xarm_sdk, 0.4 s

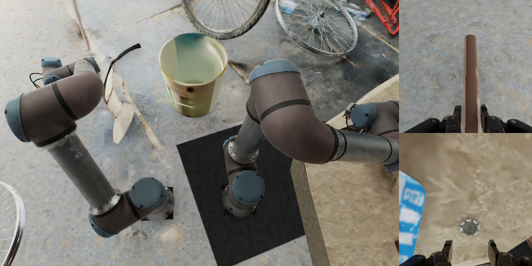R 225 -638 185, 24 5 -97, -22 98 0, 51. L 418 671 44, -47 20 -86, 41 91 -1, 29. Camera -186 14 1043, 45 -3 -89, -5 -100 1
right.set_servo_cartesian([225.5, -638.0, 185.1, 180.0, 14.2, -167.4])
right.set_gripper_position(493)
left.set_servo_cartesian([417.6, 670.7, 44.0, -179.6, -30.5, 155.7])
left.set_gripper_position(277)

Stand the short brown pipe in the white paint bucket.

right.set_servo_cartesian([225.4, -638.0, 185.0, 180.0, 14.2, -167.4])
left.set_servo_cartesian([420.4, 669.4, 49.0, -180.0, -30.1, 155.7])
left.set_gripper_position(0)
